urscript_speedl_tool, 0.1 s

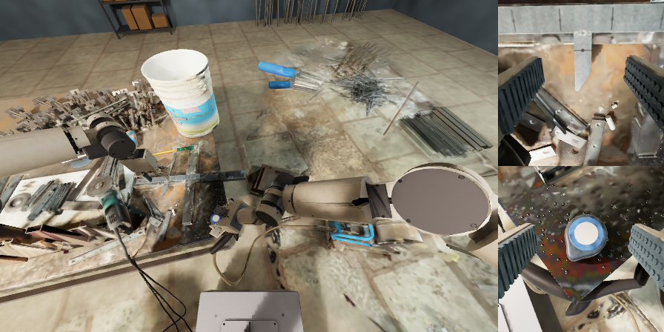R -118 622 191, -51 83 24, 43 0 90, 66. L -373 606 344, -1 100 6, 100 0 9, 61. Base. Head 0 56. Camera 697, 0 83 56, 100 0 0

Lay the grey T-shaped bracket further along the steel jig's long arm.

speedl(in_tool([0.006, 0.006, -0.023, -0.02, -0.01, -0.03]), a=5) # right
rq_move(29) # right
speedl(in_tool([-0.001, -0.001, -0.026, 0.00, 0.00, 0.00]), a=5) # left
rq_move(45) # left
set_base([0.000, 0.000, 0.00])
set_head([0.00, 0.00])
